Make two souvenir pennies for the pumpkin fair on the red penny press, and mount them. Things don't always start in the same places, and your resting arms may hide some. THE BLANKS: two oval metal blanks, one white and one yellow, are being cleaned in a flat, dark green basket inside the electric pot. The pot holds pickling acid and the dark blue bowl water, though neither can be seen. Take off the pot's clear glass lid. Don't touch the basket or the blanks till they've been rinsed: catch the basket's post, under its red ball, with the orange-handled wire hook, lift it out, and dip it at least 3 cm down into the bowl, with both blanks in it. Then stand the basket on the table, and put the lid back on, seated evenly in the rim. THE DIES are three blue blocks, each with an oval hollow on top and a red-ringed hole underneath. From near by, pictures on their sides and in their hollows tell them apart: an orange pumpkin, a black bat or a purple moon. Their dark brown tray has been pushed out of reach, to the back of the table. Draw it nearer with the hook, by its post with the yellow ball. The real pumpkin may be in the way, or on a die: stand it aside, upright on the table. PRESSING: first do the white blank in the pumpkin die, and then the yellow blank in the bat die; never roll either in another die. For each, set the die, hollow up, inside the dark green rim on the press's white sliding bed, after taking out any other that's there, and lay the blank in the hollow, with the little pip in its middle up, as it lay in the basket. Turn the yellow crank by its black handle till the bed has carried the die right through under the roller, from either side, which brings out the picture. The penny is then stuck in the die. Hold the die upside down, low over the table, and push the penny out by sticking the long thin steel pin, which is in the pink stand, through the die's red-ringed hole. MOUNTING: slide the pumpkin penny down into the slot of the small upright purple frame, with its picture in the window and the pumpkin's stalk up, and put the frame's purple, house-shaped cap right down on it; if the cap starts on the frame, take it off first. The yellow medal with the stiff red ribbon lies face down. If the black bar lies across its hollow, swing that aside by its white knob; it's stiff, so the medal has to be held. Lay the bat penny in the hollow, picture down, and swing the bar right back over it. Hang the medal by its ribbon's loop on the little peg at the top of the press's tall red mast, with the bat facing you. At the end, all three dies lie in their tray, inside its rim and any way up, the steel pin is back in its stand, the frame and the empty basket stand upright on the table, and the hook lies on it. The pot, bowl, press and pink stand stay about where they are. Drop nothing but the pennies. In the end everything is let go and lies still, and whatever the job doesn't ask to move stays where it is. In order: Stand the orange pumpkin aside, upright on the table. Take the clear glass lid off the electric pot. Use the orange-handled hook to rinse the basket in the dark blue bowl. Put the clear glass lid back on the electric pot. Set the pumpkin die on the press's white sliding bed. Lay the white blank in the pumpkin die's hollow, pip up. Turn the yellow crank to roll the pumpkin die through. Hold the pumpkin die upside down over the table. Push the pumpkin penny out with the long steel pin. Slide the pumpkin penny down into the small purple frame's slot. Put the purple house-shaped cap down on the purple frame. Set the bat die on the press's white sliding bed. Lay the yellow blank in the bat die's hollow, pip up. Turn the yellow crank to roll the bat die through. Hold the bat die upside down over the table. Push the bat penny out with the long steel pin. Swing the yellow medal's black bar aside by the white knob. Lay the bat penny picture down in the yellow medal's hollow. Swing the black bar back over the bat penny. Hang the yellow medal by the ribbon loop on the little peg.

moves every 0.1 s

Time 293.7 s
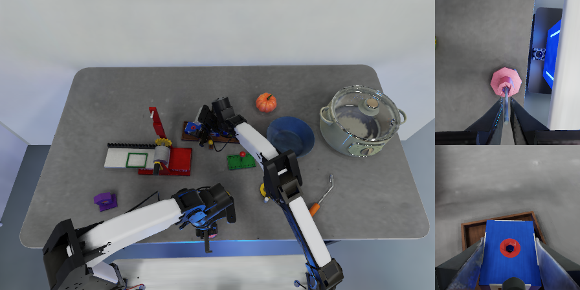C562 R474724388425561524530499595051 L494707290515599502511500401012

R500500500500500500510 L500500500500500500513
R501503499
R502503499
R502503499
R502502500
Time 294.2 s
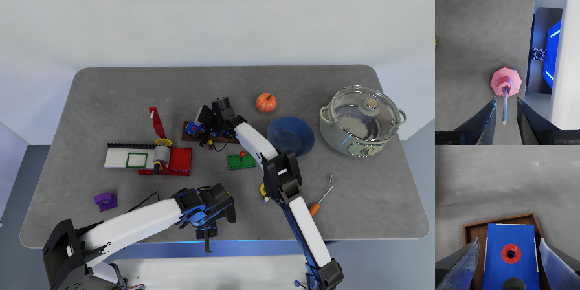C562 R474725387425561524530499595056 L494707290515599502511500401019

R508480498 L500483500
R516459495 L500465500
R528450492 L505461501501498499500
R536457489 L509467501501495498500
R538475487499500499500 L515484504501490497500
